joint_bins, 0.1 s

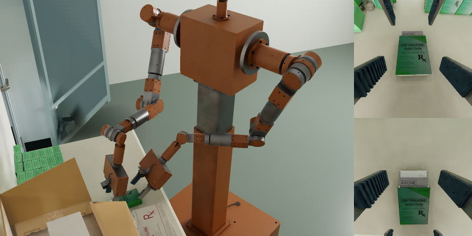R joints 126 -109 -92 -59 -21 87 33, 509 -121 64, 20 -8 -98, -36 -93 0, 78. L joints -77 -114 144 -77 52 51 -41, 405 -80 63, 65 -28 -71, -39 -92 0, 83. Torso joints 229. Base. Camera 1227 919 1303, -60 -56 -56, -68 73 0

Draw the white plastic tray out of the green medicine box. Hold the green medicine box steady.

128 128 128 129 128 127 128 227 128 128 128 130 129 128 126 238 128 128 128 128
